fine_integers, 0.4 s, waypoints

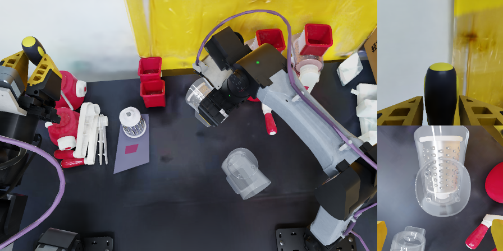R 330 -83 196, 16 15 -98, 69 -72 1, 92. L 287 240 490, 96 -23 14, -23 -97 0, 27. Camera 9 15 969, 32 -1 -95, -4 -100 0
33039,-8330,19578,-28303,-11337,-3195,9165,28724,23985,48963,19425,-2342,22275,2739

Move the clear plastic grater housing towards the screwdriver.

33459,-8137,18118,-28376,-11473,-2800,9300,28750,23942,48909,19493,-2306,22292,0
